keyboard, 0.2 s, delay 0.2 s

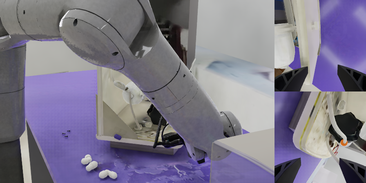R 138 381 852, -6 39 92, -29 -89 36, 54. L -25 161 1245, 7 99 8, -93 4 36, 54. Camera 468, 0 31 95, 100 -1 0

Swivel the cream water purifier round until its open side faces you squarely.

R> d4 r2 w6 q5 l1 x5 L> r1 q1
